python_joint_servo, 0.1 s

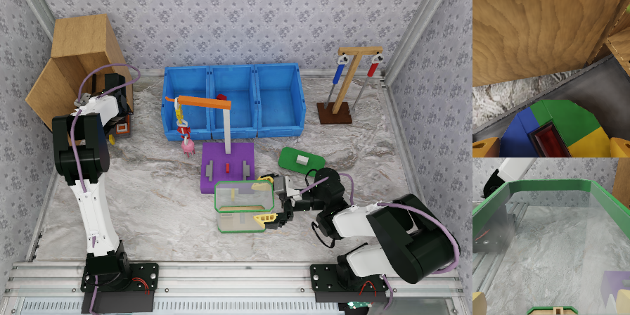R joints 26 79 9 62 -64 -10, 162 -57 152, -2 100 -6, 100 3 3, 76. L joints 4 129 94 -32 -37 -57, 487 452 43, 24 63 -74, 94 -34 1, 60. Camera -153 -5 943, 49 0 -87, 0 -100 0
right.servo_j([0.458, 1.386, 0.162, 1.083, -1.124, -0.171])
right.gripper.move(0.076)
left.servo_j([0.078, 2.258, 1.635, -0.563, -0.638, -1.003])
left.gripper.move(0.060)

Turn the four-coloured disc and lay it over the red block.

right.servo_j([0.458, 1.384, 0.158, 1.046, -1.124, -0.174])
right.gripper.move(0.035)
left.servo_j([0.080, 2.271, 1.635, -0.558, -0.631, -1.003])
left.gripper.move(0.054)
